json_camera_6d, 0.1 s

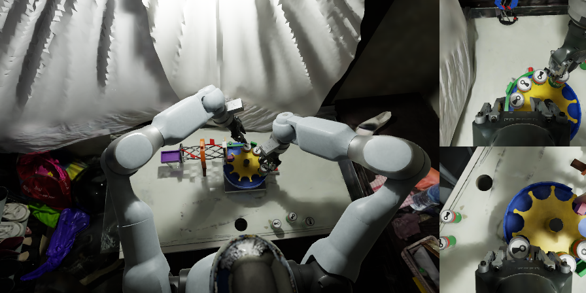R 192 95 1126, -13 53 83, -57 -73 38, 40. L 109 -39 1110, 49 37 79, 7 88 -46, 45. Camera 1230, 0 -46 -89
{"right": {"position": [0.192, 0.095, 1.126], "rotation": [-0.814, 0.422, -0.400, -0.566, -0.733, 0.378], "gripper": 0.040}, "left": {"position": [0.109, -0.039, 1.110], "rotation": [0.871, -0.279, -0.404, 0.069, 0.884, -0.462], "gripper": 0.045}}

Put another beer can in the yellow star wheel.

{"right": {"position": [0.188, 0.095, 1.129], "rotation": [-0.815, 0.418, -0.402, -0.563, -0.736, 0.376], "gripper": 0.000}, "left": {"position": [0.109, -0.039, 1.110], "rotation": [0.872, -0.278, -0.404, 0.068, 0.885, -0.461], "gripper": 0.045}}
